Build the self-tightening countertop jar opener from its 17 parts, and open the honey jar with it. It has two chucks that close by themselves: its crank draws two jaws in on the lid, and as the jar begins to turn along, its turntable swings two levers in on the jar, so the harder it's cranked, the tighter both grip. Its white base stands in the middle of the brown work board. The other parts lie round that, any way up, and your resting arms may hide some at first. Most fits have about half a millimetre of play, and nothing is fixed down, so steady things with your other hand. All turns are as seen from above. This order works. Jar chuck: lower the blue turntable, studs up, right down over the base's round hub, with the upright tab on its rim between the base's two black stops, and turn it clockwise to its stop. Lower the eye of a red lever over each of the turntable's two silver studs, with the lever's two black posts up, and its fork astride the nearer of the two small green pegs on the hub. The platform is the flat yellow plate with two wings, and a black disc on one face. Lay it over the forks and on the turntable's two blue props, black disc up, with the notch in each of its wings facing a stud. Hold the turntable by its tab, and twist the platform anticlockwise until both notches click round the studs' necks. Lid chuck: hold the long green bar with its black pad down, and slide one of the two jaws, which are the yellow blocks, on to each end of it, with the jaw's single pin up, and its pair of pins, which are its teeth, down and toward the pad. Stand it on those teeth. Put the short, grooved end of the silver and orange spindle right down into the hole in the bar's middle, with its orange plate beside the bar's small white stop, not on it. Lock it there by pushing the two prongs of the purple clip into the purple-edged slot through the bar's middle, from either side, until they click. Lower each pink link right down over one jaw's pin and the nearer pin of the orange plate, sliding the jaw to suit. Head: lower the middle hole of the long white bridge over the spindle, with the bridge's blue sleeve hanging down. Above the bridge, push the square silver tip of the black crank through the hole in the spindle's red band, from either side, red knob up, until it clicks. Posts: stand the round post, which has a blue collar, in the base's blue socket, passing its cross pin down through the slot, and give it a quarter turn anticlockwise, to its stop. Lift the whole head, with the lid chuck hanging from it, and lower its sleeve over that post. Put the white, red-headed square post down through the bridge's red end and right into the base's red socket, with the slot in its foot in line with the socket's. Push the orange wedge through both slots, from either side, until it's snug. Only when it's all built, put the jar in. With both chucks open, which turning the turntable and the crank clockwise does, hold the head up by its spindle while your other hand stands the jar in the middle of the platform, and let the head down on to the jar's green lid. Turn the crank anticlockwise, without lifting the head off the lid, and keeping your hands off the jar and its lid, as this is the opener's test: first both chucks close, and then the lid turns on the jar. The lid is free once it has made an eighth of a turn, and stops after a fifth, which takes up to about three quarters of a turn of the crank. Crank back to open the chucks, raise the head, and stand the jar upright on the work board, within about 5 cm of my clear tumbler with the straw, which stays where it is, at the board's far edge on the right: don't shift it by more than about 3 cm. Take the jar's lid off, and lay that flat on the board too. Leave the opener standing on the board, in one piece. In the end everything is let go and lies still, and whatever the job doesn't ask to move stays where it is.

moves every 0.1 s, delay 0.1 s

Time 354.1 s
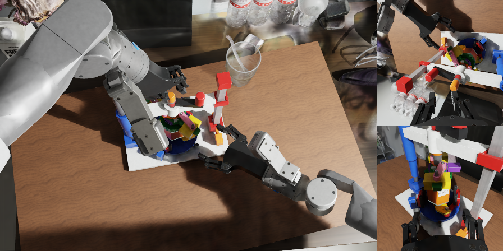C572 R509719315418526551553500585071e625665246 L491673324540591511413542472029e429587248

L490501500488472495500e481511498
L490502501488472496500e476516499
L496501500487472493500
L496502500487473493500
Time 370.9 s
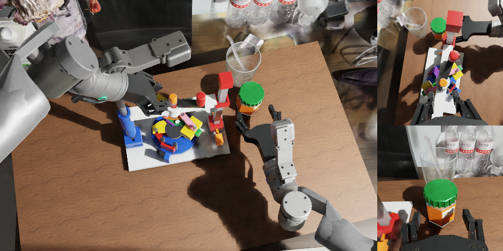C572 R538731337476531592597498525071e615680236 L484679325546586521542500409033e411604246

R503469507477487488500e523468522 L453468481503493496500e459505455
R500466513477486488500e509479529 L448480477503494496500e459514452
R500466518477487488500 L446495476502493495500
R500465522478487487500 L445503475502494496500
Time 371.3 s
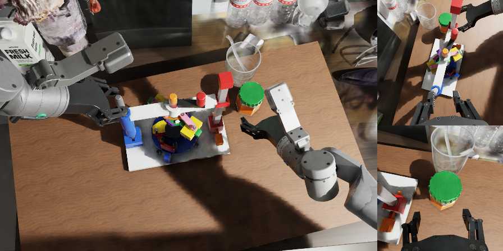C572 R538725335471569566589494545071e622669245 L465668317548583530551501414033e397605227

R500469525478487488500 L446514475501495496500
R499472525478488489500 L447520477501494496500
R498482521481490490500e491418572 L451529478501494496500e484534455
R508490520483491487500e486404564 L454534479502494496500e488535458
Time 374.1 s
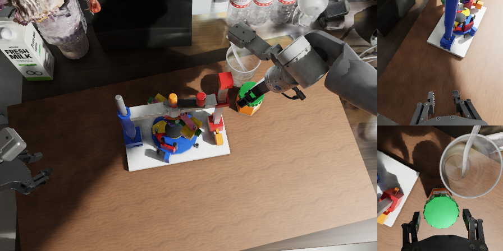C572 R535724347482596520573500568071e605634285 L425704298550574544566500425033e386627193

R499507500e494492505
R500505502
R499502501500499499477
R500501500499499499477
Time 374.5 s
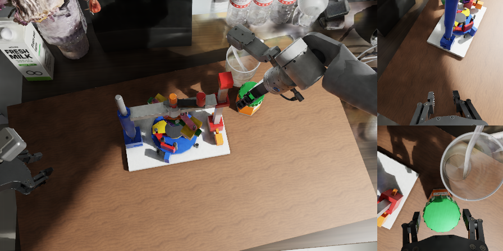C572 R535727347482596519573500568068e604632286 L425704298550574544566500425033e386627193

R500500500499500500485
R500500500500500500487
R500500500500500500487
R500500500500500500487
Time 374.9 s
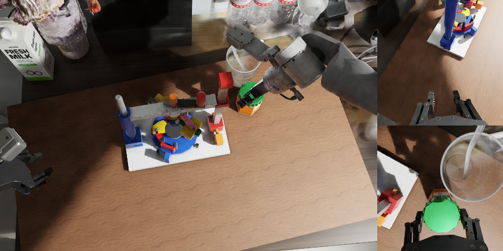C572 R535727347482597519573501569062e603632287 L425704298550574544566500425033e386627193

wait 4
R500497500
R500494500
R500487500
R499481501
R499486501e500488500
R499494501e499491501
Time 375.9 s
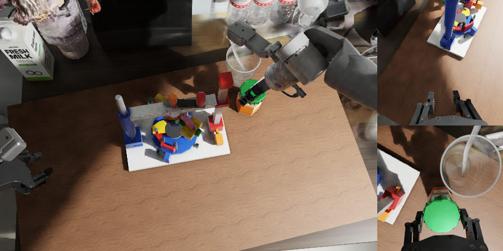C572 R535722347482597518573501568062e604630286 L425704298550574544566500425033e386627193

hold
hold
hold
hold
hold
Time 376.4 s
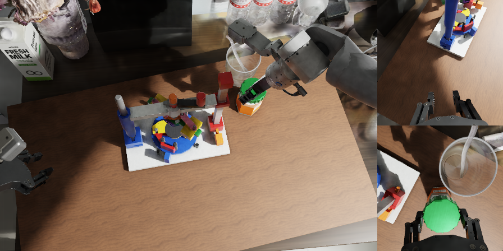C572 R535721347482597519573500568062e604628286 L425704298550574544566500425033e386627193

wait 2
R501495498
R502490495
R512490483
R518492472
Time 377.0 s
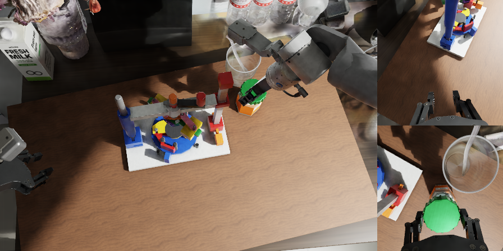C572 R536719345482597518573501569062e607627285 L425704298550574544566500425033e386627193

R530501462e534493471
R537509457e537496464
R544522480
R543530505
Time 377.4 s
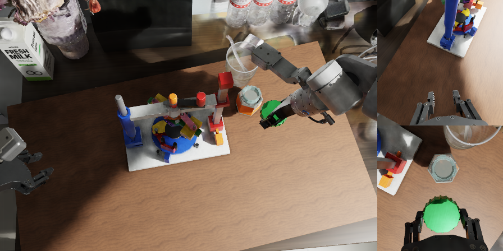C572 R548721332481596519572500569062e618626276 L425704298550574544566500425033e386627193

R534533531
R525532546
R513528544
R510527534
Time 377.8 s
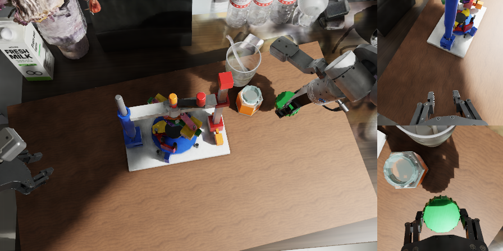C572 R558731343480596518572501569062e617628277 L425704298550574544566500425033e386627193

R505525518
R504522506
R504514499
R503506499
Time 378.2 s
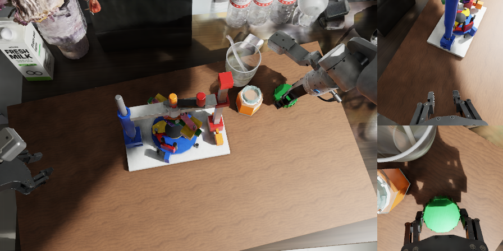C572 R559741352481596519573501569062e609633283 L425704298550574544566500425033e386627193

R502501500
R502501500
R502501500
R502501500
R502501500
R502501500
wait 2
R501501501
R500502501
R499503500
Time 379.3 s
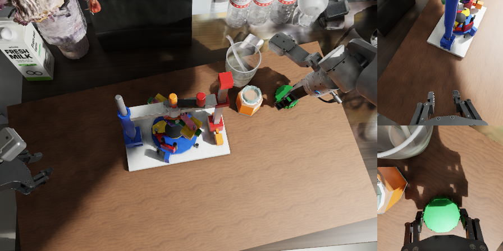C572 R560742352482597519573500568062e609633283 L425704298550574544566500425033e386627193

R498504499
R499505499
R499505500
R499503500
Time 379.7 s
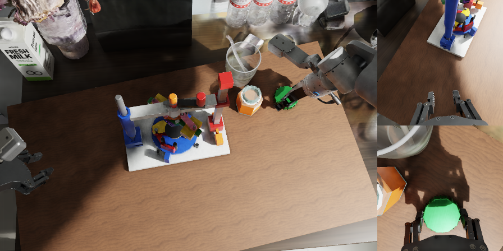C572 R560743352482597519573500568062e608634283 L425704298550574544566500425033e386627193

R500500500
hold
hold
hold
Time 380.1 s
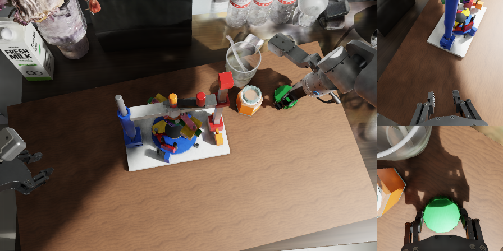C572 R560743352482596519573500568062e608634284 L425704298550574544566500425033e386627193

R500500500500500500514
R500500500500500500511
R500500500500500500509
hold
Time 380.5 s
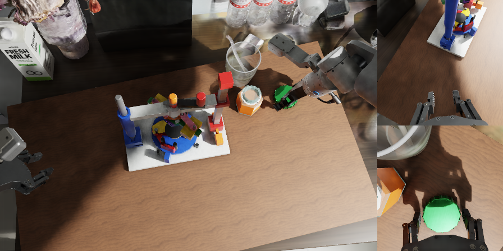C572 R560743352482597519573500568070e608634284 L425704298550574544566500425033e386627193

hold
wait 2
R500494500
R500487499
R501476499
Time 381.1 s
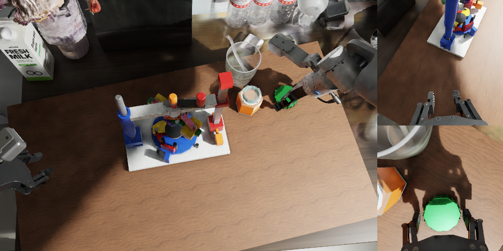C572 R560743352482597519573500568071e608634284 L425704298550574544566500425033e386627193

R501468499
R502457497
R503450493
R503454493
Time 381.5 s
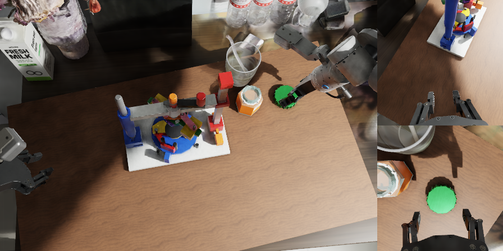C572 R562729349483597518573500568071e613628280 L425704298550574544566500425033e386627193

R502461493
R501472494
R500479496
R499489498
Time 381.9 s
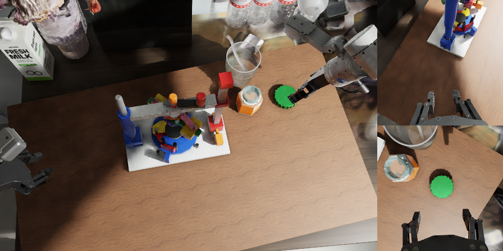C572 R563716346482597518573500568071e619623274 L425704298550574544566500425033e386627193

R499495500
hold
hold
hold
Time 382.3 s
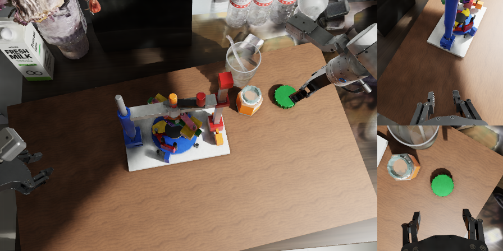C572 R563714346482597519573500569071e620622274 L425704298550574544566500425033e386627193

hold
hold
hold
hold
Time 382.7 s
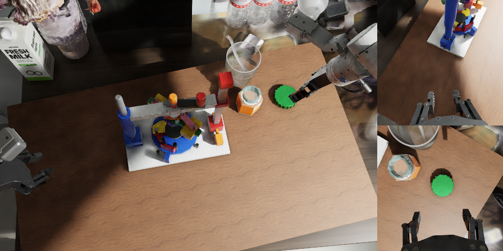C572 R563714346482597519573500568071e620622273 L425704298550574544566500425033e386627193

hold
hold
hold
hold
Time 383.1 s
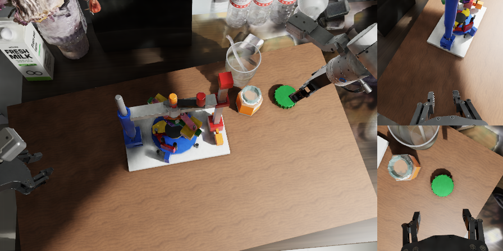C572 R563714346482597519573500568071e620622273 L425704298550574544566500425033e386627193

hold
hold
hold
hold
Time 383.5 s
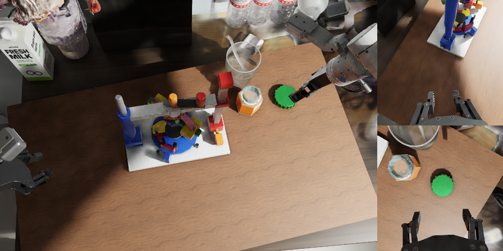C572 R563714346482597519573500568071e620622273 L425704298550574544566500425033e386627193

done
